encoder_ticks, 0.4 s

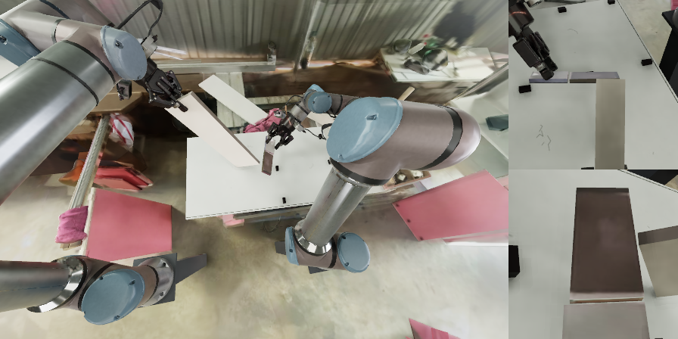R joints 76 -63 97 -87 -60 -17, 512 -204 102, -37 62 -70, 24 79 57, 60. L joints 71 -83 85 -93 -127 -92, 507 142 381, -18 -57 -80, -95 30 0, 16. Camera 73 4 781, 41 -13 -90, -15 -99 8
2911,1328,3155,1056,1369,1854,60,2852,1104,3017,985,598,1003,16

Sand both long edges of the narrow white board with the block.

3046,1368,3104,993,1126,2194,20,2852,1104,3017,985,598,1003,0
